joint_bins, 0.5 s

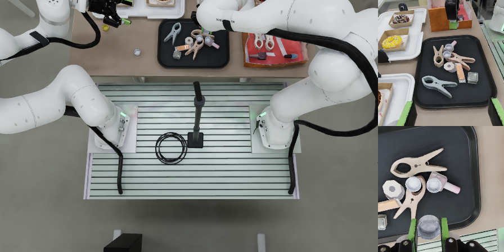R joints 26 -12 20 -133 3 122 56, 325 -56 148, 0 0 -100, -19 -98 0, 30. L joints -54 -58 59 -157 -21 127 96, 352 251 216, -2 -90 -44, -100 2 0, 88. Camera -315 8 1108, 22 1 -98, 1 -100 -1

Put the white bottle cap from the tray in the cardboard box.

127 129 129 128 128 129 127 1 128 128 128 128 128 128 128 255
